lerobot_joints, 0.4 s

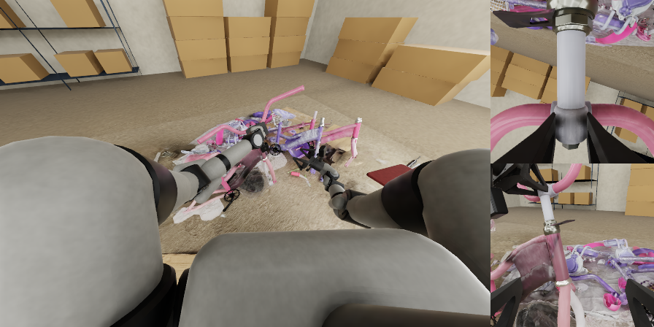R joints -17 9 27 -39 13 -34 -83, 612 -253 371, 65 75 10, 76 -65 -1, 89. L joints -34 3 -43 -73 -113 0 -55, 719 -10 454, 86 11 -50, -30 90 -32, 25. Torso joints 149. Base. Camera 66 58 885, 69 -2 -73, -3 -100 0
{"right_j1.pos": -16.9, "right_j2.pos": 8.6, "right_j3.pos": 27.2, "right_j4.pos": -38.7, "right_j5.pos": 13.4, "right_j6.pos": -33.5, "right_j7.pos": -83.4, "right_grip.pos": 99, "left_j1.pos": -34.1, "left_j2.pos": 3.1, "left_j3.pos": -43.1, "left_j4.pos": -73.5, "left_j5.pos": -112.6, "left_j6.pos": 0.3, "left_j7.pos": -54.5, "left_grip.pos": 28, "t1.pos": 149.2, "forward.pos": 0.0, "left.pos": 0.0, "turn_left.pos": 0.0}

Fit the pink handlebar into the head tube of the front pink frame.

{"right_j1.pos": -16.9, "right_j2.pos": 8.6, "right_j3.pos": 27.2, "right_j4.pos": -38.7, "right_j5.pos": 13.4, "right_j6.pos": -33.5, "right_j7.pos": -83.4, "right_grip.pos": 99, "left_j1.pos": -34.2, "left_j2.pos": 2.5, "left_j3.pos": -43.1, "left_j4.pos": -73.1, "left_j5.pos": -112.7, "left_j6.pos": 0.3, "left_j7.pos": -54.8, "left_grip.pos": 0, "t1.pos": 139.7, "forward.pos": 0.0, "left.pos": 0.0, "turn_left.pos": 0.0}
